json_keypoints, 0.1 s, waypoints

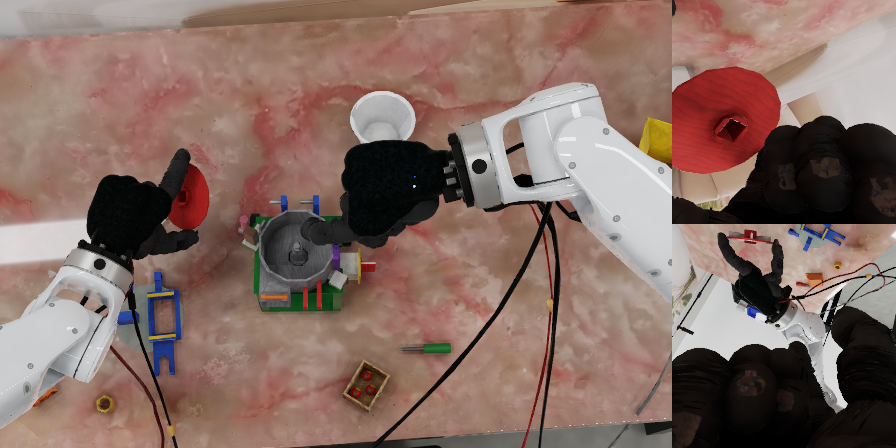R 371 -49 405, -26 41 -88, -18 -91 -37, 36, tips 7 -122 200, 5 -171 199, 8 -122 129, 21 -120 123, 32 -118 111. L 513 167 193, 36 -49 -79, 90 -2 43, 81, tips -39 95 192, -34 197 197, -1 122 126, 9 123 120, 18 125 100. Camera 79 -20 1214, 34 -3 -94, -9 -100 0
{"right": {"points": [402.3, -97.8, 510.5, 375.9, -23.9, 415.6, 365.8, -74.6, 395.1], "thumb": [7.1, -122.1, 200.3], "index": [5.4, -171.4, 199.5], "middle": [8.2, -121.7, 129.4], "ring": [21.2, -120.3, 123.2], "little": [31.5, -117.9, 111.2]}, "left": {"points": [469.5, 226.2, 288.2, 558.4, 166.1, 214.5, 467.4, 168.4, 171.6], "thumb": [-39.3, 94.8, 192.1], "index": [-34.1, 197.1, 196.6], "middle": [-0.8, 121.8, 125.6], "ring": [8.8, 122.8, 119.8], "little": [17.8, 124.6, 100.4]}}

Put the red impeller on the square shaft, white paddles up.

{"right": {"points": [454.4, -113.0, 490.5, 408.0, -22.6, 420.2, 383.4, -71.1, 398.5], "thumb": [8.1, -123.2, 199.8], "index": [5.5, -171.2, 199.4]}, "left": {"points": [420.4, 175.8, 307.6, 511.5, 99.5, 261.2, 437.5, 86.8, 217.8], "thumb": [-39.4, 94.9, 192.1], "index": [-34.5, 197.4, 196.5], "middle": [-0.8, 121.8, 125.5]}}
